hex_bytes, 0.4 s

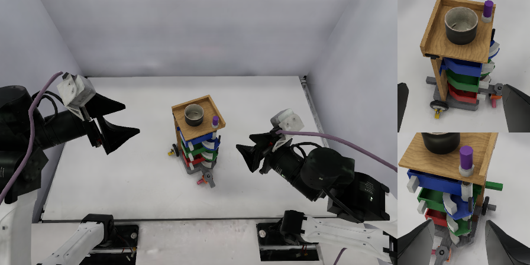R 125 491 277, -62 16 77, 78 1 63, 42. L -160 421 299, 82 16 54, 55 1 -84, 78. Camera 852, 1 85 53, 100 -1 0

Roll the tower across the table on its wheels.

7FE8007FA8027F98088A8800800800800800800299
